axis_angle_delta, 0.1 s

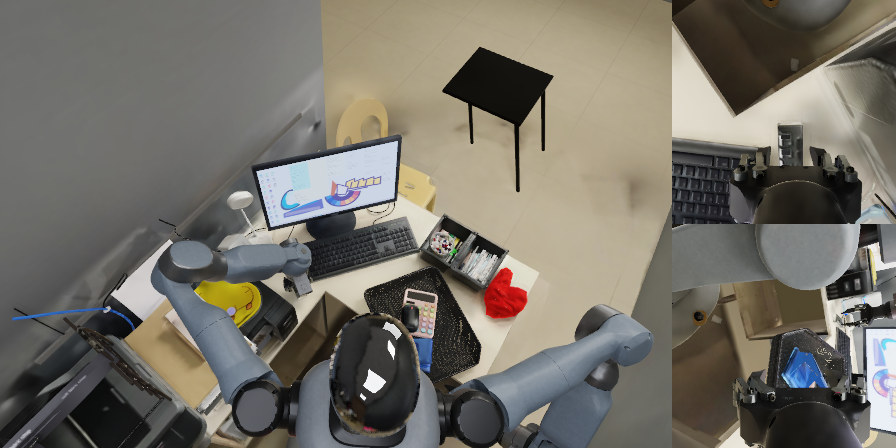R 104 -262 108, 55 64 -54, 45 32 84, 80. L 455 217 36, 13 6 -99, -43 90 0, 54. Camera -118 44 1400, 52 3 -85, 5 -100 -1

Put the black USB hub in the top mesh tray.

right position: 0.0 0.0 0.0; gripper: 8.0
left position: -0.1 0.2 -1.2; rotation: 0.60 0.42 0.68 0.2; gripper: 5.5
